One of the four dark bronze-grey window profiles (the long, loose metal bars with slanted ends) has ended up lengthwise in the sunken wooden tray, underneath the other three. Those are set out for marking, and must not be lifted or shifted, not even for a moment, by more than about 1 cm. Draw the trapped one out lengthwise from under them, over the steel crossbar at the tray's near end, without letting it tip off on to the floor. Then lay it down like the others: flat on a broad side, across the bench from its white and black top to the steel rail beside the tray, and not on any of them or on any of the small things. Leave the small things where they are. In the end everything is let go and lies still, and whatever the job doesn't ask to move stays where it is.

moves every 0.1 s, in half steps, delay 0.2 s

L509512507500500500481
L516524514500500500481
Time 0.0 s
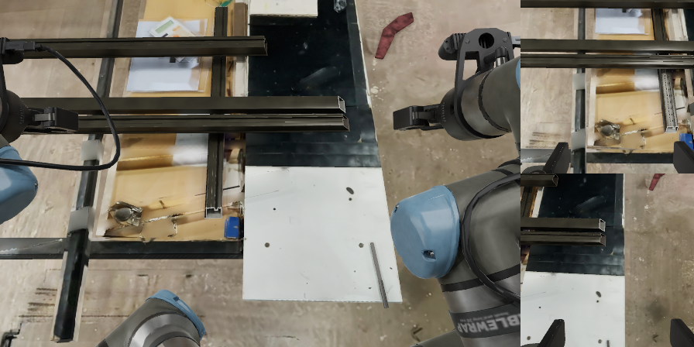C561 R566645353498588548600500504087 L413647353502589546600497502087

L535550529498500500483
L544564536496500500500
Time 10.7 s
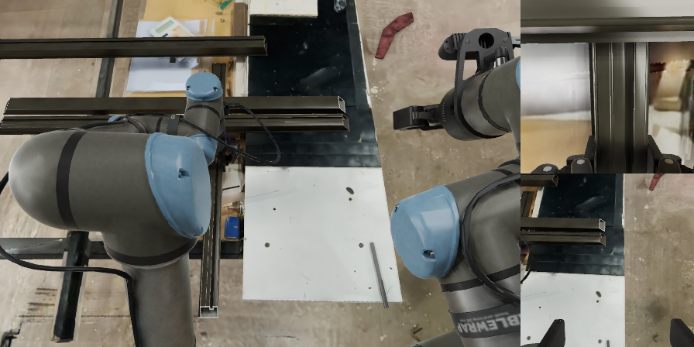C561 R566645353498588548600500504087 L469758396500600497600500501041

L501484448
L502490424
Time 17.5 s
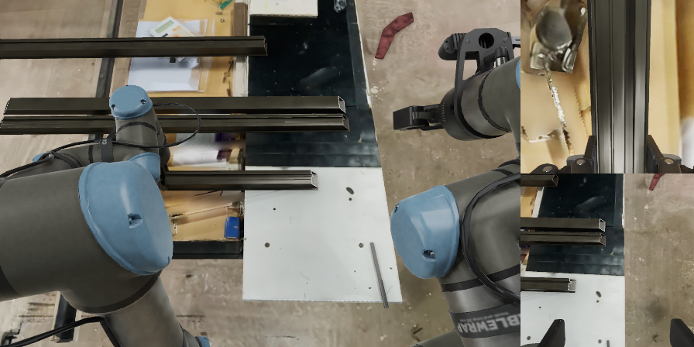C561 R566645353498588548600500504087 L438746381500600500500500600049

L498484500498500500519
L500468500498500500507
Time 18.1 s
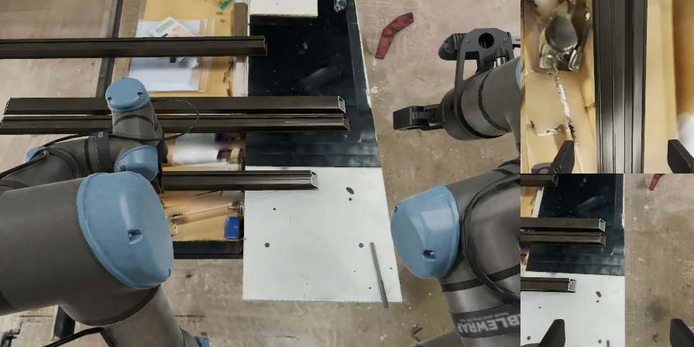C561 R566645353498588548600500504087 L438736380500600499500501600080

L498378466
L499390462
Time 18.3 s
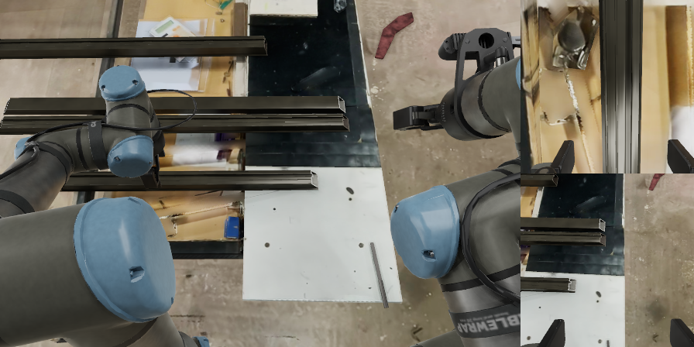C561 R566645353498588548600500504087 L438726378500600499499501600080

L498422466
L500440472
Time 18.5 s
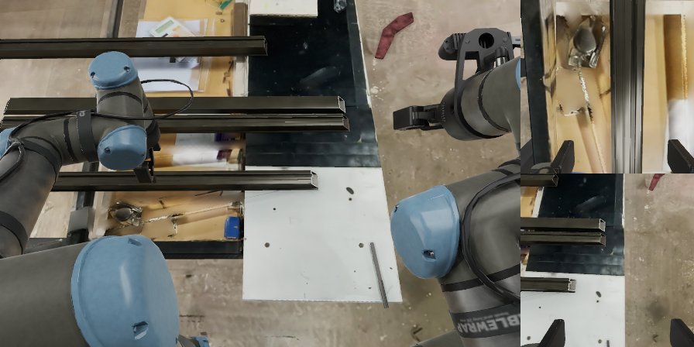C561 R566645353498588548600500504087 L438716374500600499499501600080

L498472486
L499484494
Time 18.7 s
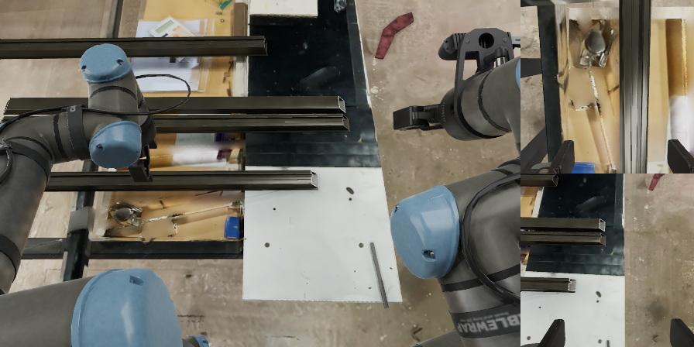C561 R566645353498588548600500504087 L438710371500600499499501600080

hold
hold
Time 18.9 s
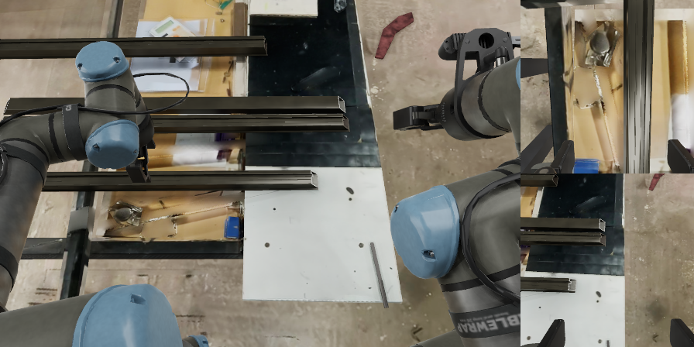C561 R566645353498588548600500504087 L438708370500600500499500600080

hold
hold
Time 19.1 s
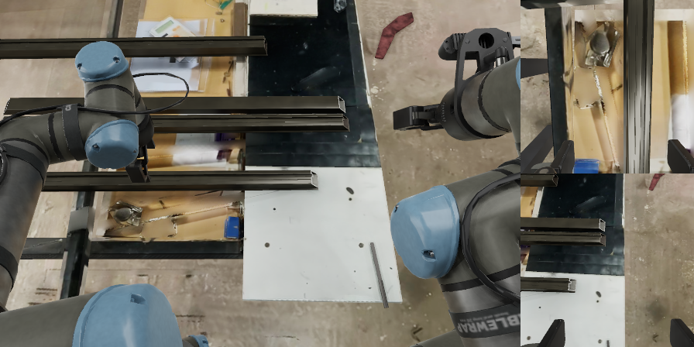C561 R566645353498588548600500504087 L438708370500600499499501600080

hold
hold
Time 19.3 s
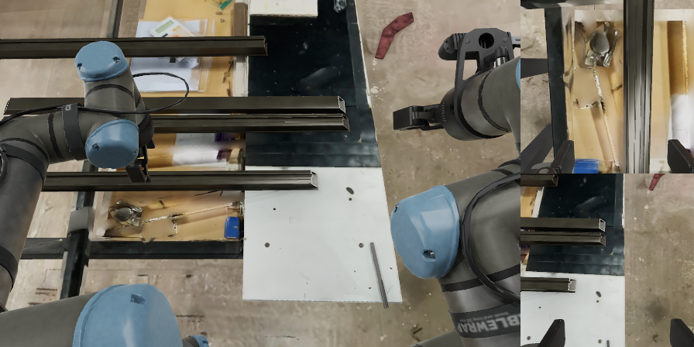C561 R566645353498588548600500504087 L438708371500600500499500600080

hold
hold
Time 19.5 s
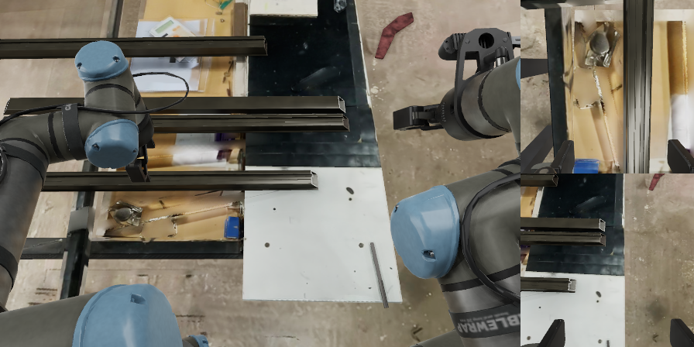C561 R566645353498588548600500504087 L438708371500600500500500600080

hold
hold
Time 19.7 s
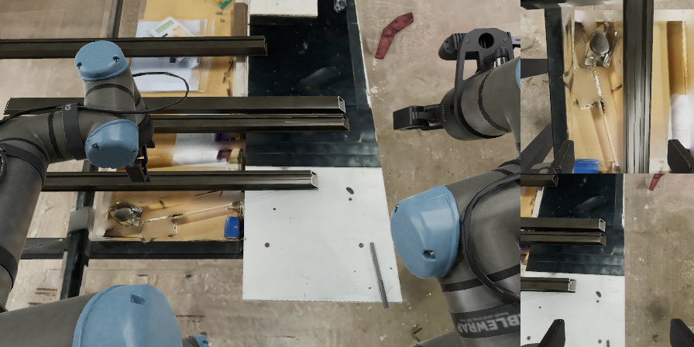C561 R566645353498588548600500504087 L438708371500600500500500600080

hold
hold
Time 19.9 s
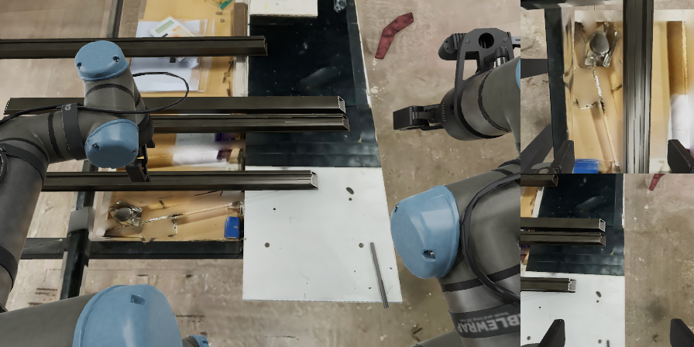C561 R566645353498588548600500504087 L438708371500600500500500600080

hold
hold
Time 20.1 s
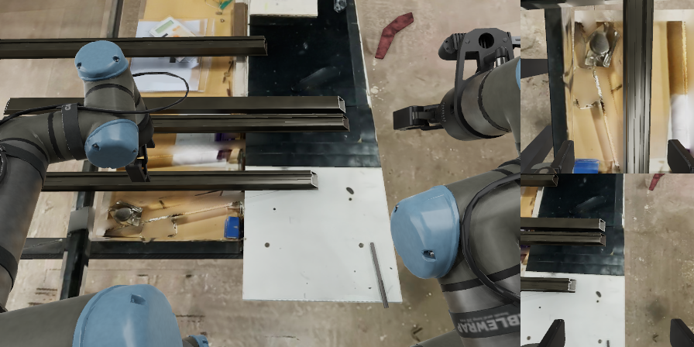C561 R566645353498588548600500504087 L438708371500600500500500600080

done
